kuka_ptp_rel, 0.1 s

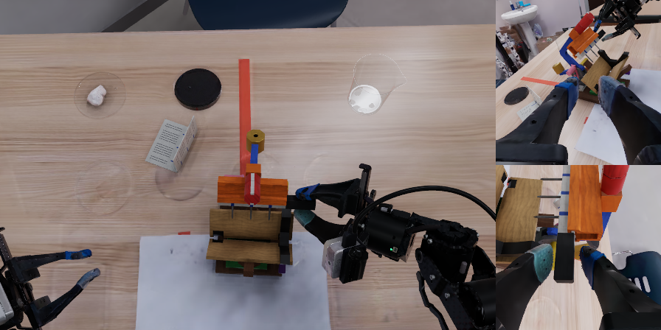R joints 13 36 -34 68 -39 13 46, 308 -74 137, 43 85 -31, 66 -5 75, 23. L joints -10 -66 62 65 -14 -21 -77, 224 188 200, 42 -91 -1, -89 -41 -21, 17. Camera 125 2 814, 33 -1 -94, -3 -100 0

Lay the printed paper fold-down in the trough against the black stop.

R: PTP_REL {A1 -1.90, A2 1.69, A3 0.77, A4 3.44, A5 0.93, A6 0.66, A7 -0.92}
R: GRIP(22.9)
L: PTP_REL {A1 0.63, A2 0.37, A3 -0.38, A4 1.84, A5 -3.47, A6 -0.13, A7 5.23}
L: GRIP(16.5)
